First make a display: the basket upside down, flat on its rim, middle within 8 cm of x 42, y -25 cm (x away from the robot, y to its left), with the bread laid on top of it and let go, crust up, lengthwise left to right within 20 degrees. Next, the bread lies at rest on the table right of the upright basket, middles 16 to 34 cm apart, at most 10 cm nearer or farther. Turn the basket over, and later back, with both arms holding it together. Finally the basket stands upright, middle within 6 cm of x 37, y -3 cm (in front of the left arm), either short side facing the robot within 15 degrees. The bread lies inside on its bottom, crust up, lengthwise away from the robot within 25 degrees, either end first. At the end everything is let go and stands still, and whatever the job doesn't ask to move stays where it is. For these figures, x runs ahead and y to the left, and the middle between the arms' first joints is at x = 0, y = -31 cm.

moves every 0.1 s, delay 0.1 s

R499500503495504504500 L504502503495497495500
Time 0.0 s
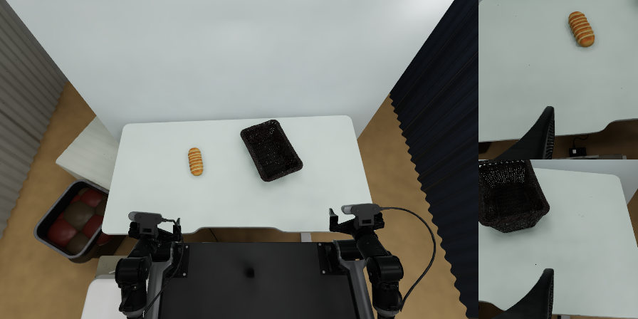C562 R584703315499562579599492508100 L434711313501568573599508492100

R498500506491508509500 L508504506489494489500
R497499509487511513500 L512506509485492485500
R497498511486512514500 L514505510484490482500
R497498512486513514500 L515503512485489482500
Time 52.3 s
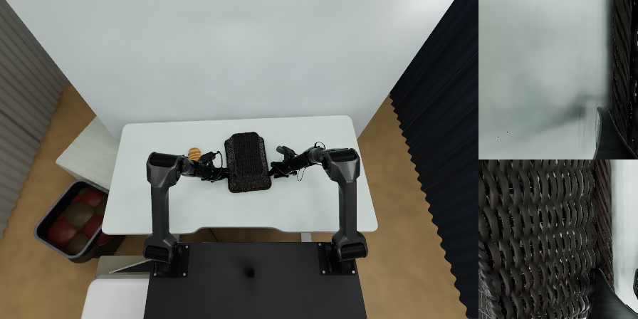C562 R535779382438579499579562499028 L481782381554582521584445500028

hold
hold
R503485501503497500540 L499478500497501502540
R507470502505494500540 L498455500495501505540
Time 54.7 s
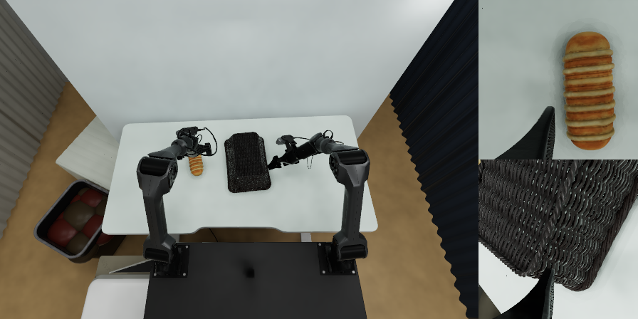C562 R539763386439579497570555546099 L445763401492594532599503516099

L494520504505497501500
L495517503504497500500
L496516502503498500500
L496515501503498500500
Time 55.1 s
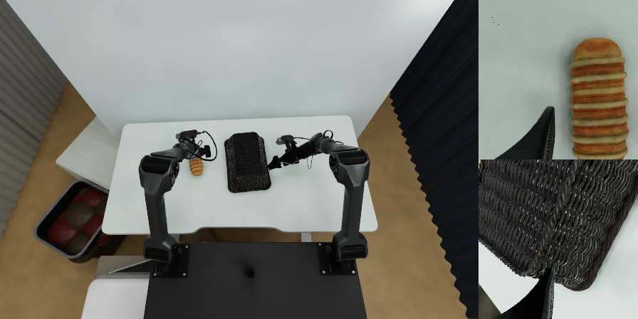C562 R539763386439579497570555546099 L444767402489592538598504517099

L496516501502498500500
L496516501502498500500
L497513500
L498510499
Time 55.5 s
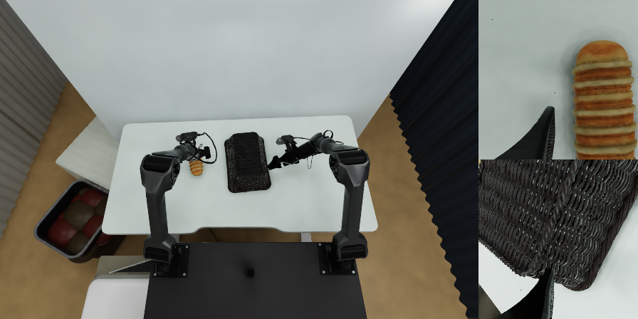C562 R539763386439579497570555546099 L443770403488591540598505518099

L498508499
L498508499
L498508498
L498506499
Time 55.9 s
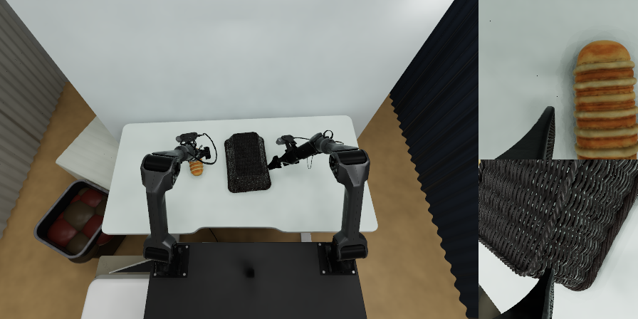C562 R539763386439579497570555546099 L443771403488590541598505518099

L499503499
hold
hold
hold
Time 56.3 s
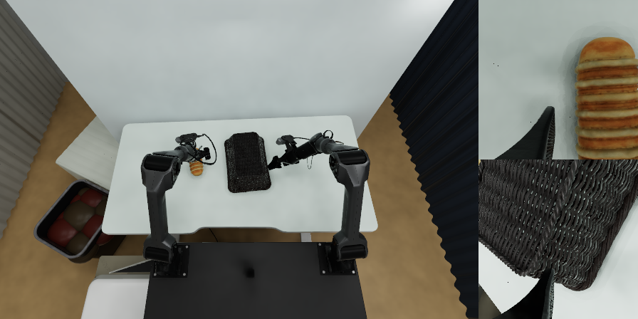C562 R539763386439579497570555546099 L442772402488591541598504519099

L500512501
L501520502
L501524503
L501518505
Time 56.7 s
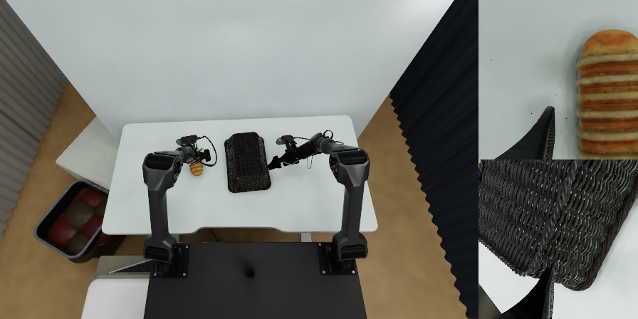C562 R539763386439579497570555546099 L442777402488591539598505519099

L501512507
L501508508
L501507507
L501506506
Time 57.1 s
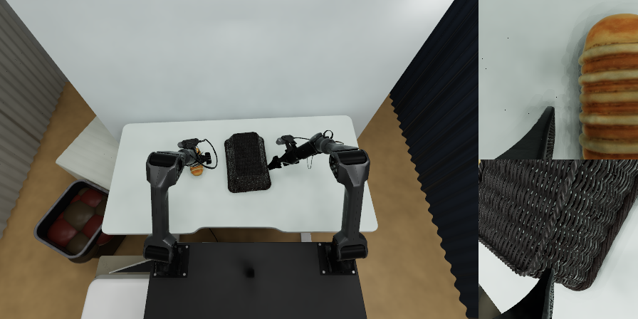C562 R539763386439579497570555546099 L442783402488591539598505519099

L500505505
L500505506
L500503506
L501502506
